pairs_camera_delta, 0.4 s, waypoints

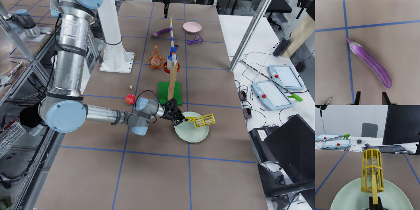R 172 86 1005, 86 29 42, 1 81 -58, 9. L 81 -852 1564, -2 57 82, 17 -81 57, 40. Camera 996, 2 -57 -82

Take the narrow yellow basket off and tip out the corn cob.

R: position x=-16 y=+4 z=+5 rotation rx=+0.9 ry=+12.2 rz=-8.4 grip=-9 | L: rotation rx=+0.1 ry=-0.3 rz=-0.1 grip=-1
